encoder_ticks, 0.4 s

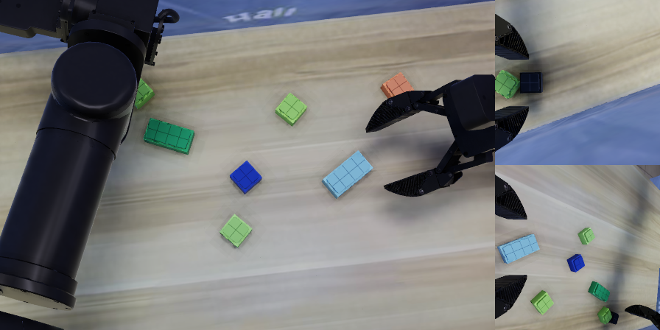R joints 4 -46 23 -84 1 -14 62, 284 -200 94, -2 72 -69, 100 4 1, 68. L joints -30 1 -32 -59 92 -3 80, 478 111 65, 10 18 -98, 90 -44 1, 57. Camera 154 7 972, 18 -5 -98, -25 -97 0
2093,1523,2307,1087,2061,1885,2751,68,1712,2055,1680,1378,3092,2010,2960,57

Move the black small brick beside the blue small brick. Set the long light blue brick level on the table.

1925,1593,2395,1287,2117,1734,2863,61,1682,2069,1621,1408,3155,1965,2952,57
